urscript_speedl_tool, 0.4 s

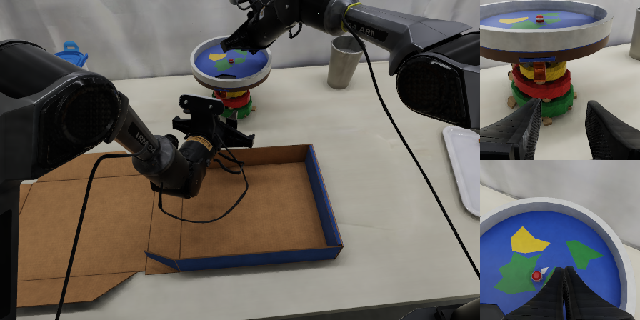R 5 360 620, -39 69 61, 84 -1 54, 0. L -40 439 476, 28 25 93, 95 4 -30, 36. Camera 548, -1 78 63, 100 2 0

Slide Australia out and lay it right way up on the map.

speedl(in_tool([0.000, -0.001, 0.000, 0.00, 0.00, 0.00]), a=5) # right
rq_move(255) # right
speedl(in_tool([0.006, -0.016, 0.023, 0.07, 0.14, -0.06]), a=5) # left
rq_move(161) # left
